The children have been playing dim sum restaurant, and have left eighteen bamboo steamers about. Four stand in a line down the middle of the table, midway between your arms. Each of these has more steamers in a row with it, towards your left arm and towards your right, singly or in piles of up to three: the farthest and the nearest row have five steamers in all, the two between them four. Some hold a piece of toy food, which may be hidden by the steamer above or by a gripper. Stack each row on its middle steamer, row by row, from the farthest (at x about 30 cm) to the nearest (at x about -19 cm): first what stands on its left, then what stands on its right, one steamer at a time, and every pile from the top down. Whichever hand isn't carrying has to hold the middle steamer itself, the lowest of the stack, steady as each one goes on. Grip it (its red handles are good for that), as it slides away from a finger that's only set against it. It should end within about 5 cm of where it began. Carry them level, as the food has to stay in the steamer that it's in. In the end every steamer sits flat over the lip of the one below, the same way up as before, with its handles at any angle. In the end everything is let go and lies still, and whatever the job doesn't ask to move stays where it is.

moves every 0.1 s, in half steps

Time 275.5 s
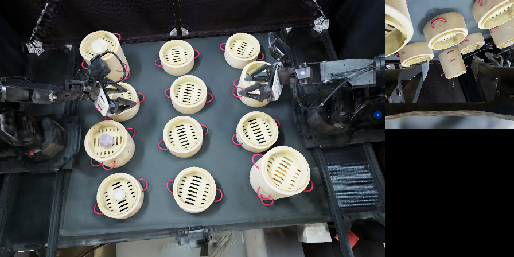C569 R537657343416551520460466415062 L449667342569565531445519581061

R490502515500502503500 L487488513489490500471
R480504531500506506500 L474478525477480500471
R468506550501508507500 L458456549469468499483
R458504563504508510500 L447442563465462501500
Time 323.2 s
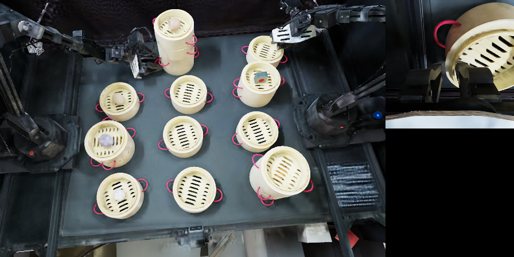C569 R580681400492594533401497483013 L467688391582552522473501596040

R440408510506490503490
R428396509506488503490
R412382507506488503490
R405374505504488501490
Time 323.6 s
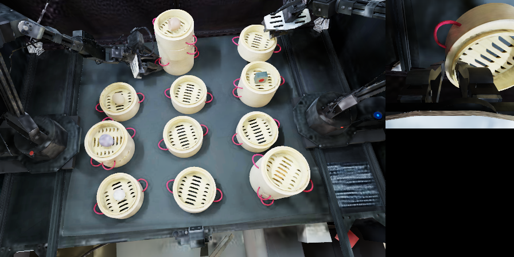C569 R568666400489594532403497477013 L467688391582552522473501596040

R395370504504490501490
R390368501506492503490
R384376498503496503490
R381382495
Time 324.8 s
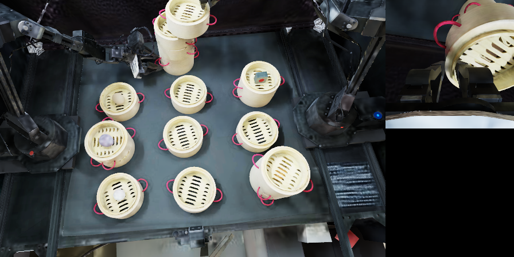C569 R507631395488594532403497474013 L467688391582552522473501596040

R438510507508502514490
R457514516510502516490
R480500517510502513490
R494496511506500506490
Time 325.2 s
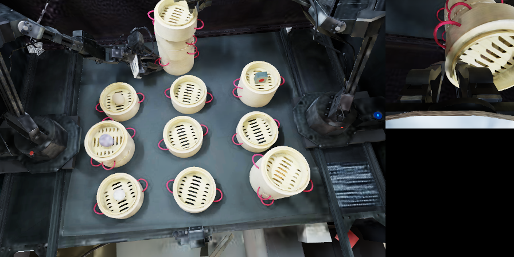C569 R499635396483592535404492475013 L467688391582552522473501596040

R500486506
R503486506
R503486506
R501484504
R503486503
R503486503
R501488504
R503488503
R503488503
R501490501
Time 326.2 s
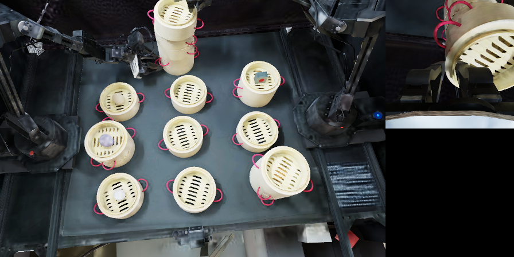C569 R499635396482592536404492474013 L467688391582552522473501596040

R501492501
R501496501
hold
hold
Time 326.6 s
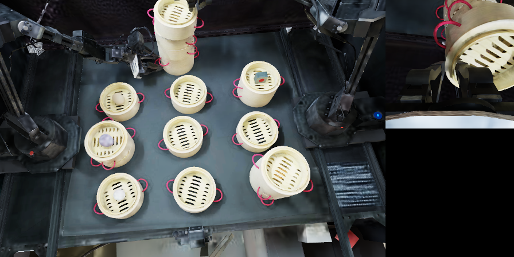C569 R499634396482591536404491474013 L467688391582552522473501596040

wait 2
R498500510501502499490
R497502517
R496510513500502497490
R494524506497502494490
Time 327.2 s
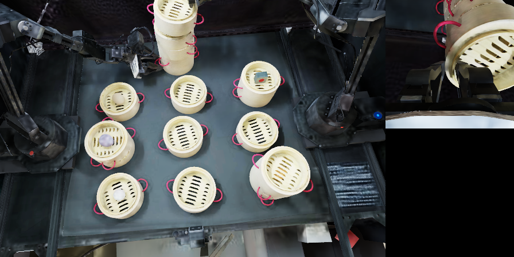C569 R500632398481591538404491475013 L467688391582552522473501596040

R490528501497500494490
R490528501497500494490
R490530501496500493490
R491526503496500493490
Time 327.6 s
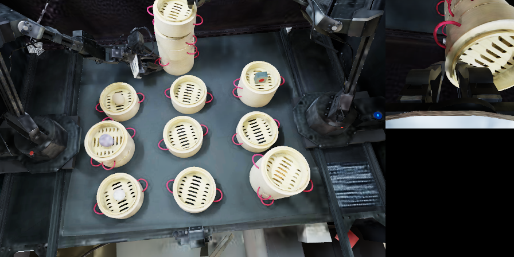C569 R499634399483591537403492475013 L467688391582552522473501596040

R490526501496500490490
R490528501495500489490
R490526501493500490490
R492524500494500491490
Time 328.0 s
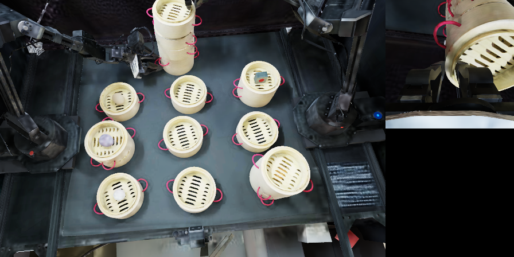C569 R498635400487592536403495476013 L467688391582552522473501596040

R493522498496500493490
R494522497497500494490
R496520499
R494520497
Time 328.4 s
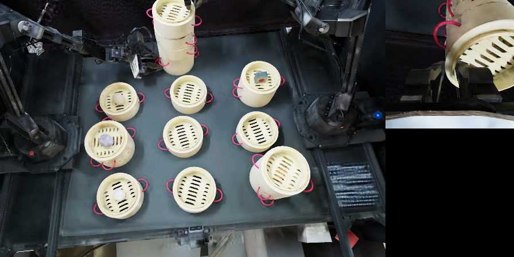C569 R498635400488593535403496476013 L467688391582552522473501596040

R496518499
R496514499
R497508497
R497504497
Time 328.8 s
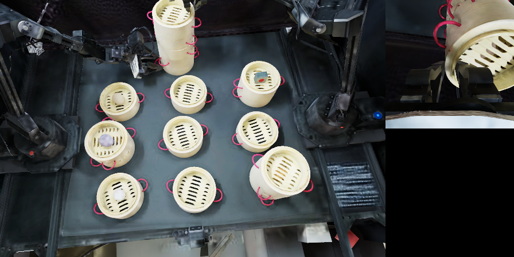C569 R498637400489593535403498476013 L467688391582552522473501596040

R497502497
hold
R499500496
hold
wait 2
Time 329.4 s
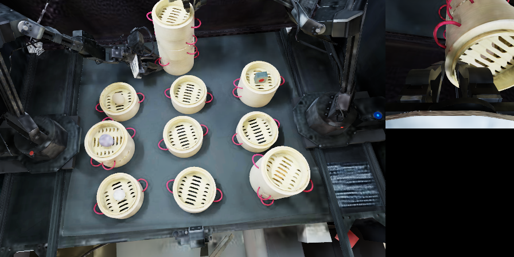C569 R497637400489593534403498476013 L467688391582552522473501596040

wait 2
R501500501500500500520
R500498500500500500520
R501498501500500500515
hold
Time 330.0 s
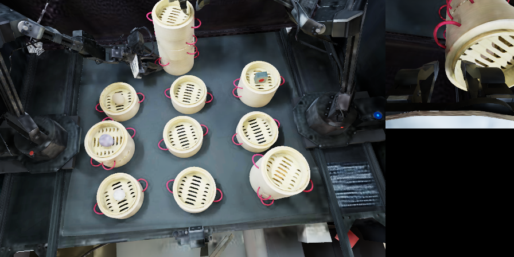C569 R497637399489593534403498476031 L467688391582552522473501596040

hold
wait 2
R500486500500500500507 L500500500500500500514
R501474499500500500507 L499500499500500500511
R500458500 L489492497500500500509
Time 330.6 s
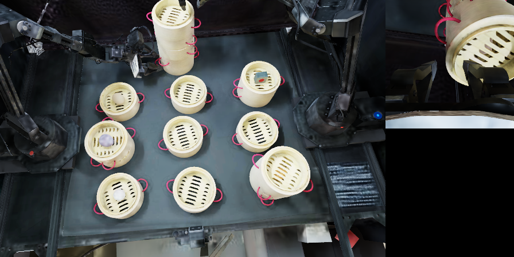C569 R497634399489593535403497476037 L467687391583552523473501596050

R500450500 L479490493
R506456489507500496500 L452490479500494514500
R509468478517500492500 L427494473500486525500
R512482461530494488500 L413488465497468531500
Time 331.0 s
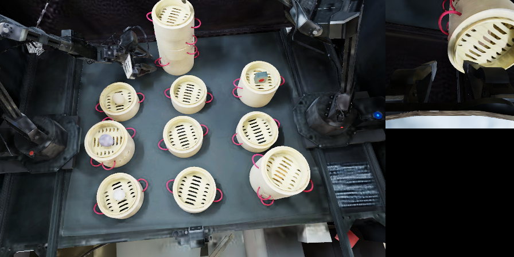C569 R498628398492591541403503476037 L459684388577558528467498595050

R518486444540492487500 L406482460494454534500
R519498440551484487500 L406476452490446532500
R522510437557478487500 L409474443488444531500
R521524438561468488500 L408470442495450532500
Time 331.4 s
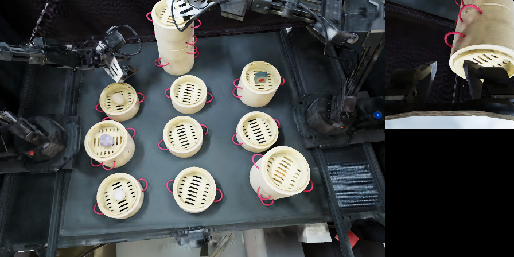C569 R501629387494575565406518470037 L444676380553571546440493579050

R520534437562460490500 L408470439498458535500
R518550441558450491500 L413478433483450525500
R515560441554442492500 L415486429470436512500
R517574439545432495500 L424500418450426503500
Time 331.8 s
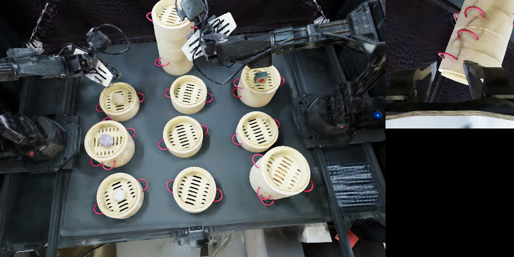C569 R505639377473550582419534453037 L429670369528581552417493555050

R518584438537426495500 L432510413439422500500
R521596435520422492500 L449522410426424502500
R525602434509422489500 L462528409421430501500
R532608433493428484500 L475534419424438501500
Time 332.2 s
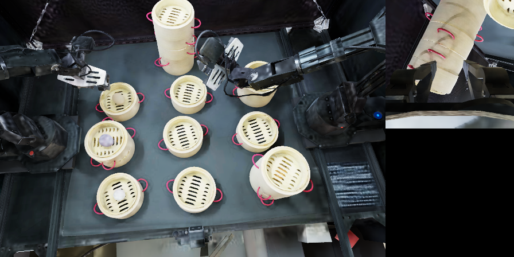C569 R507653366437542566448541425037 L421672353512597522401510512050

R539610440485436479500 L480540430428446506500
R541610447472448474500 L491528462453468506500
R543610450464458471500 L495516486477486505500
R539602457452476471500 L497510500491498506500
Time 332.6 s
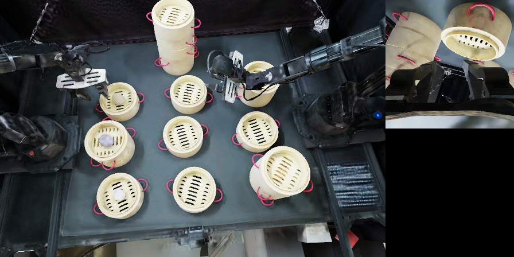C569 R512669356427558535479529407037 L419675346510599500401510490050

R536596462445490469500 L497510503496500507500
R527586474448502472500 L496508504497500506500
R513572485452508477500 L496508504497500506500
R504544493469508485500 L496506504
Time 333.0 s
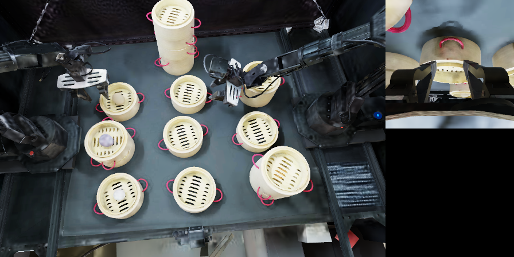C569 R515680351435575514483503402037 L419676346509600499401509490050

R506528500486504491500 L497504503
R507518502497502494500
R507516502
R506516503
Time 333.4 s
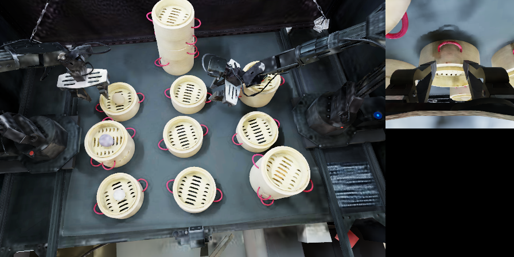C569 R515681351436576512482500402037 L419676347508600498401507490050

R506514503
R506512503
R503506503
R503504503
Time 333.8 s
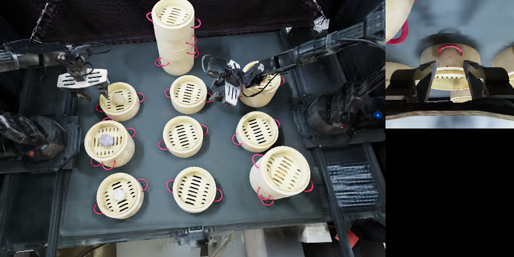C569 R516682351437577512482500402037 L419676347508600498401507490050

hold
hold
R503502500
R500506500499500499523 L499508501500500500482
R499512501499500499523 L499516501500500500482
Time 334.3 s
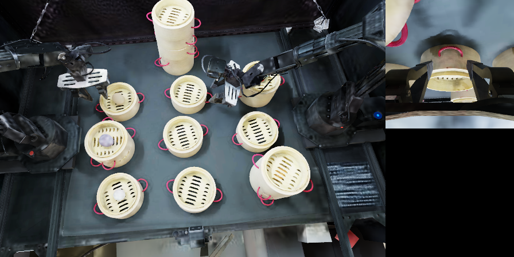C569 R516683351438577512482500402053 L419676347508600498401508490038

R494522503500500497513 L499530499500500500490
R487526504500502497500 L496542496
R479524504500502497500 L497542494
R476524501 L496540493
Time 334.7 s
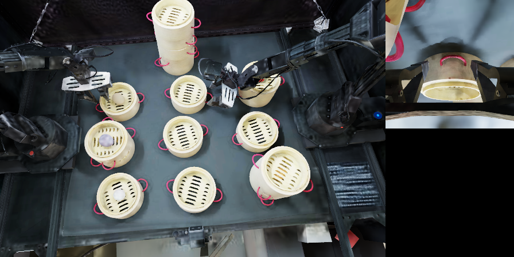C569 R515687352440579513480501402060 L419681348508600499401508490033

R480512500 L494526491
R487502496 L494516491
R492496494 L494510491
R493496493 L494508491
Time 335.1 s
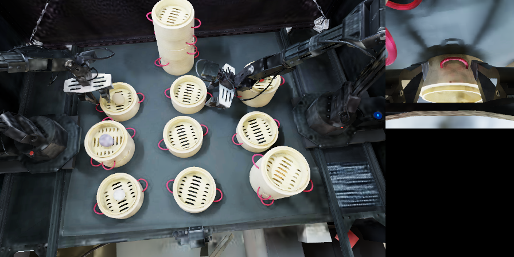C569 R513689352441579513480501402060 L419684348508600499401508489033

R494496494 L493508490
R493496493 L494506491
R494498494 L494504494
R497498494 L497502497
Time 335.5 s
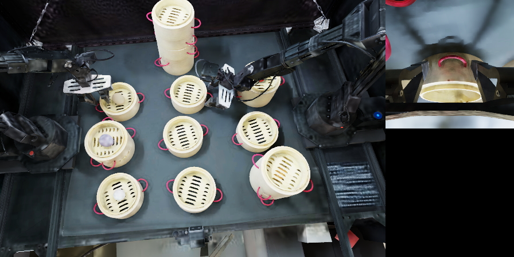C569 R512689352440579513480501402060 L419684347508600498401508490033

hold
hold
hold
hold
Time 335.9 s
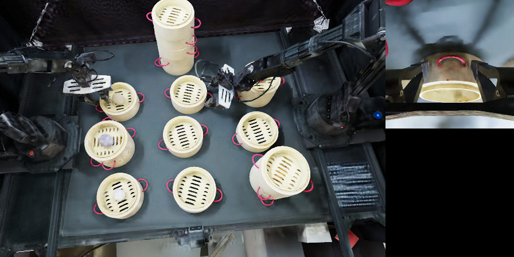C569 R512689352440579512481501402060 L419684347508600498401508490033

hold
hold
hold
hold
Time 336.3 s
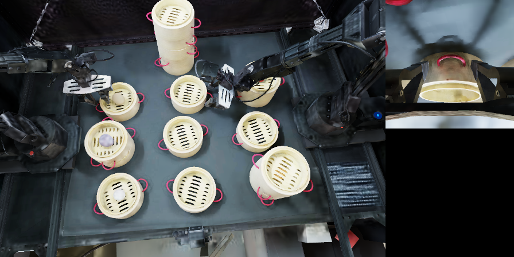C569 R512689352440579512481501402060 L419684347508600498401508490033

hold
hold
R501500499500500500460 L500500500500500500467
R501500499500500500460 L500500500500500500467
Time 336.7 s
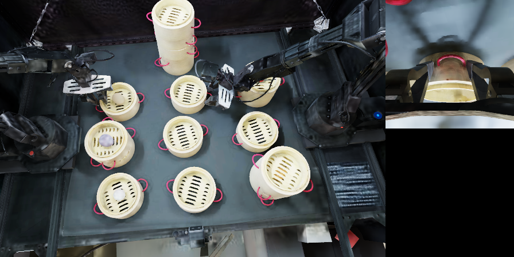C569 R512689352440579512481501402047 L419684347508600498401508490019

R503500500500500500460 L500500500500500500481
R503500500500500500460 L500500500500500500489
R500500500500500500460 L500498500500500500489
R501500501500500500460 L500498500500500500489
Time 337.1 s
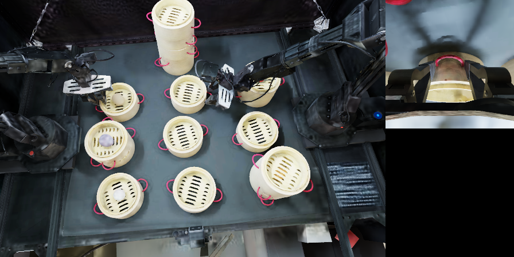C569 R512689352440579512481501402041 L419684347508600498401508490012

L501488501
L501480501
L527464505
L554448509503498497490
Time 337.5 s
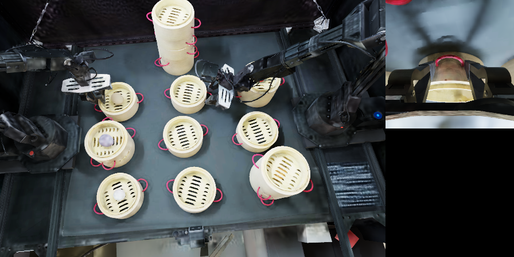C569 R512689352440579512481501402041 L418682346507600497401506489012

L588436507503494497490
L607432505501492499490
L624434502501488499490
L634434501501486499490
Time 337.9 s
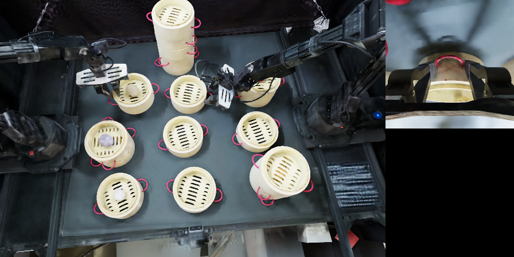C569 R512689352440579512481501402041 L437671347507600498402506481012

L639442500501482499490
L641448497503478497490
L636464497503476497490
L633478497503478497490
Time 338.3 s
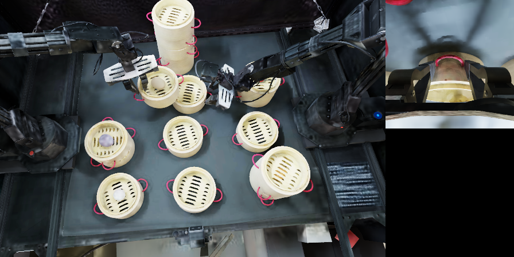C569 R512689352440579512481501402041 L460665347506600499406505466012

L617498498504482496490
L606510500504484493490
L576518504506490489490
L555522508507496485490
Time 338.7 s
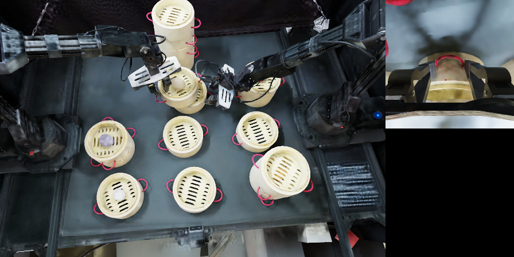C569 R512689352440579512481501402041 L475669348508600501410508457012

L534510506506500486490
L518498502504502493490
L507494496
L504492496
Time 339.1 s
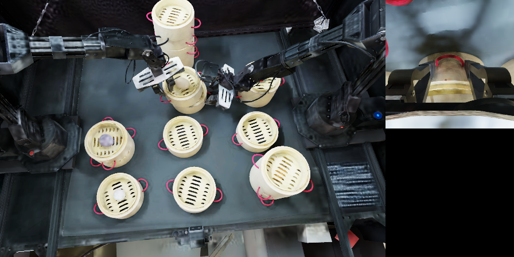C569 R512689352440579512481501402041 L478671349512599503411512457012

L507490496
L507490496
L507492496
L506490497
L506492500
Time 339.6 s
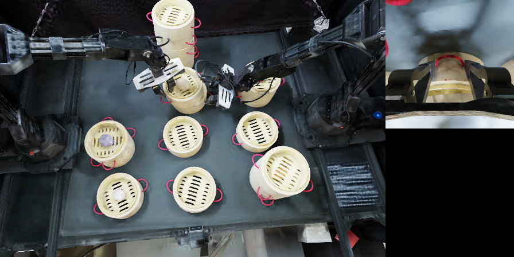C569 R512689352440579512481501402041 L478671348512599503410512458012

L504492501
L504494501
L501496501
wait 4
L506500503
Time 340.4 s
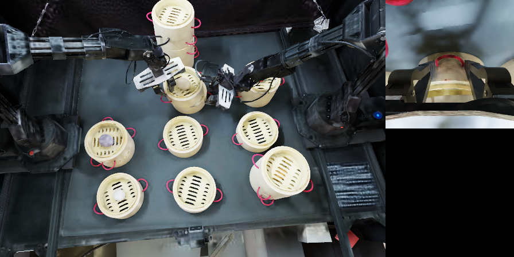C569 R512689352440579512481501402041 L478670348512599503410512458012

L510502507500498497490
L508506506
L504514504
L503518503499500504490
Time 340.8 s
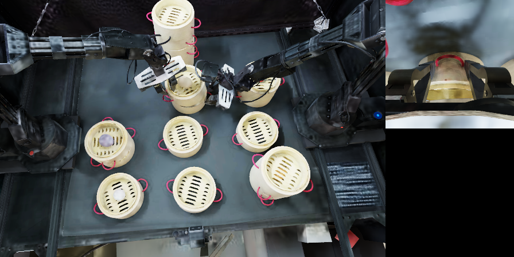C569 R512689352440579512481501402041 L480669349514599504411515458012

L501520504497498506490
L501524504497498508490
L501522504497498508490
L501520504496500510490
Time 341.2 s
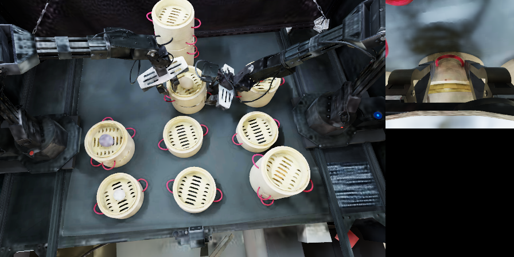C569 R512689352440579512481501402041 L481671349512599503410512457012

L501520504496500510490
L501518504496498510490
L501518501496498510490
L499516501497500508490
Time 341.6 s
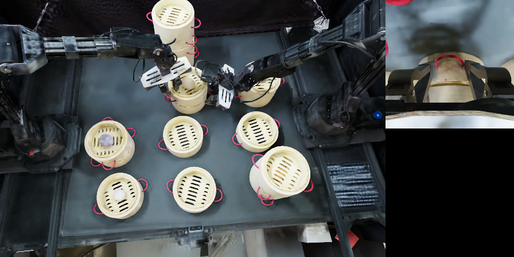C569 R512689352440579512481501402041 L482672349509600502410509457012

L497514500497500506490
L496514501
L496514501
L497512503
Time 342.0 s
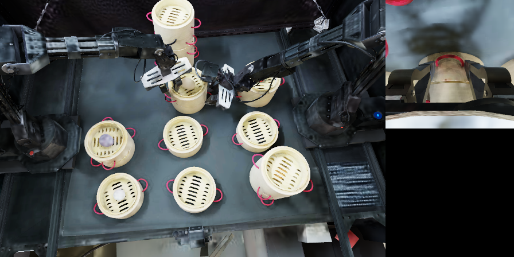C569 R512689352440579512481501402041 L482672349507600502410507457012

L497512500
L499506501
L499504501
L499502501
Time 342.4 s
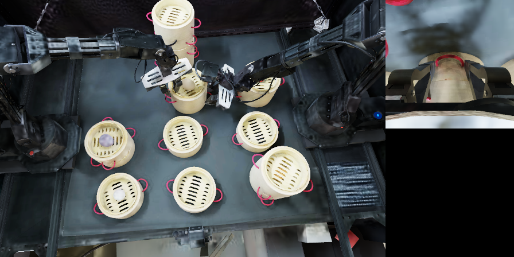C569 R512689352440579512481501402041 L482673349506600501410506457012

L497504500
hold
L497504500
L499502501500500500521
L499500501500500500521
L499500501499500501516
hold
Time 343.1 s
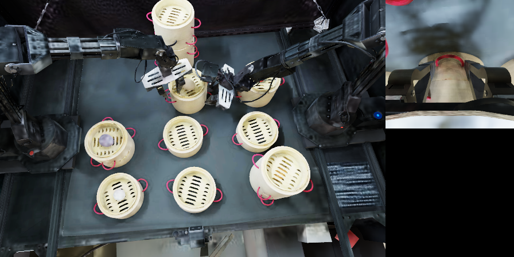C569 R512689352440579512481501402041 L482674349506600501410505457031

hold
L501496501
L500496503
L501496501
L501496501
L501496501
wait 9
R501500499500500500514 L500484500501500499507
R501500499500500500510 L500472500501500499507
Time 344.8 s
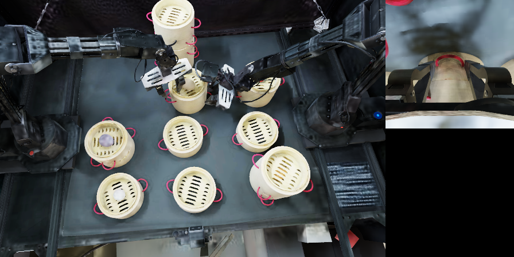C569 R512689352440579512481501402046 L482672349506600500410505457035

R507488499499500501508 L499454501
R511478497 L501440501
R530452485508492509500 L500446508517514497500
R550430474521482513500 L495458515533526494500
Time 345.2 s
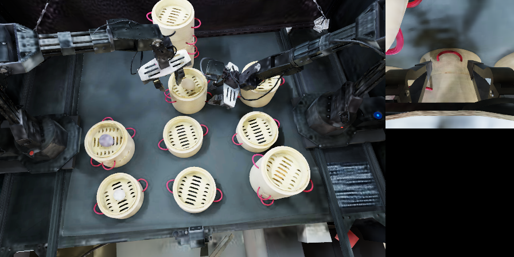C569 R516683351437576513483503401050 L481663351507600506409509461037

R560418476534488520500 L493474524551548490500
R565420481541496525500 L491492522560562490500
R569428497533514529500 L490506530565574490500
R572434511525526532500 L487514532567582491500
